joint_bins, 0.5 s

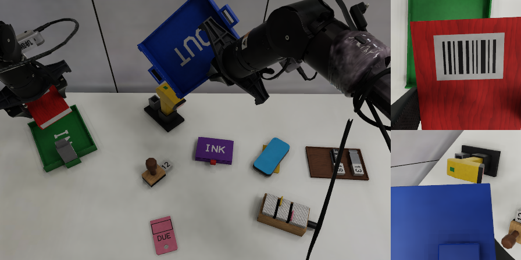R joints 33 107 -105 4 54 72, 429 -26 281, 48 40 -78, -50 -61 -62, 3. L joints 2 109 -93 4 61 -38, 454 334 181, 29 5 -95, 58 -80 14, 72. Camera -2 20 688, 59 -1 -80, -2 -100 0

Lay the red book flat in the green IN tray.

128 128 128 128 128 128 0 138 156 117 131 119 142 79
